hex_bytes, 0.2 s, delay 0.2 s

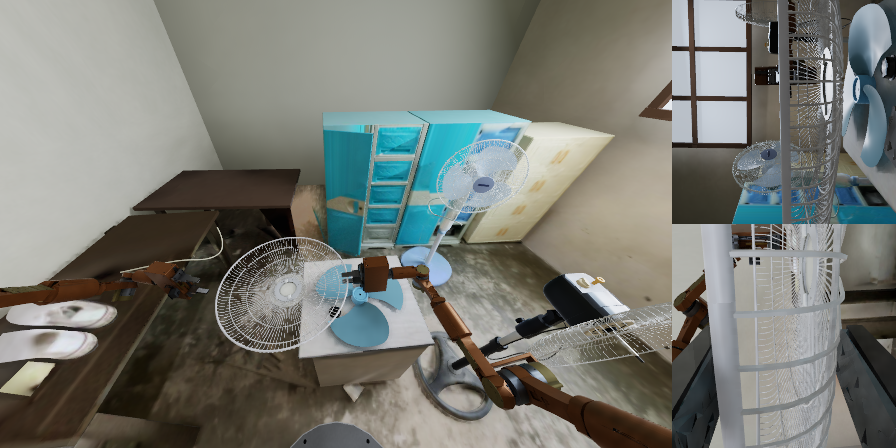R 33 600 399, -99 9 -5, 9 100 -2, 29. L -473 584 358, 99 0 -17, 0 100 -1, 60. Base. Camera 1459, 0 65 76, 100 0 0

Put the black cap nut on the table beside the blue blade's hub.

7837F97F37F97077F1C788098038147FC80D800497800800800
